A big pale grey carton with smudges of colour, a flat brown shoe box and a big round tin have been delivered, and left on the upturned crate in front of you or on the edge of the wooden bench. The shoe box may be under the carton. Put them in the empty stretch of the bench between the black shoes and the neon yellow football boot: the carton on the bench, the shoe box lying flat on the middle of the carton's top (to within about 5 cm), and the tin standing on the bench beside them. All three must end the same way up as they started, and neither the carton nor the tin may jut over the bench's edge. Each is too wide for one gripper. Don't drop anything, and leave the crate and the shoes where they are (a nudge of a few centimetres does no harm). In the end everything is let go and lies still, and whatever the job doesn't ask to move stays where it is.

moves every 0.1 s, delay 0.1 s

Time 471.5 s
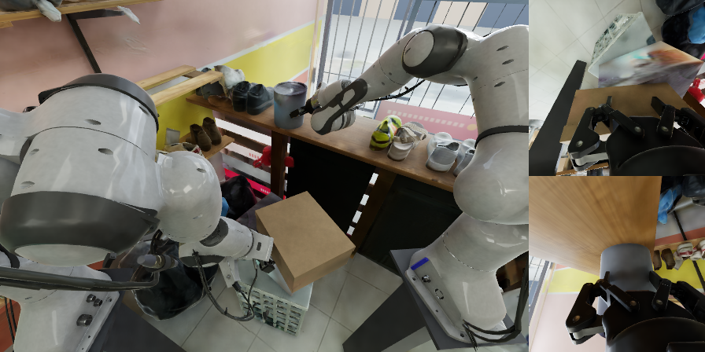C543 R538638510457564564417499445089e607541392 L500686350535588532454486588088e455538299

R472504551505491503500
R475504547505492503500
R478505543505493503500
R484506536504495502500
R490505530504497502500
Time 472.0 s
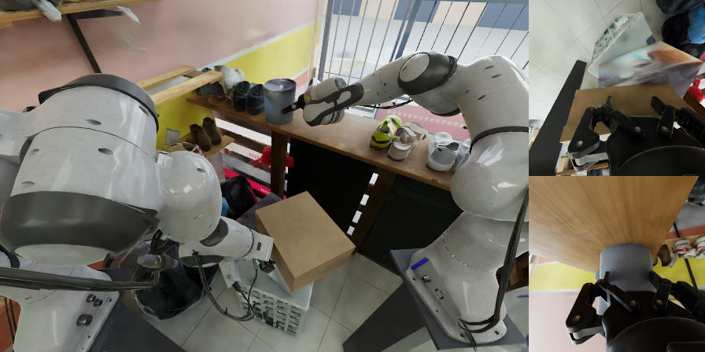C543 R526639524447560560424499435089e611561398 L500686350535588532454486588088e455538299

R500509522503498500500
R507511515501499499500
R511513511
R513512508500499497500
R514511507500499497500
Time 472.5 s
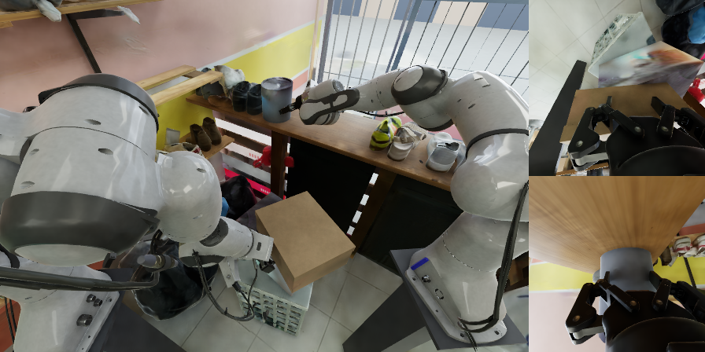C543 R524642527445559560425497434089e610570398 L500686350535588532454486588088e455538299

R514509506500499497500
R514508505500499496500
R514508505500499496500
R513506505500499496500
R512504505500499497500
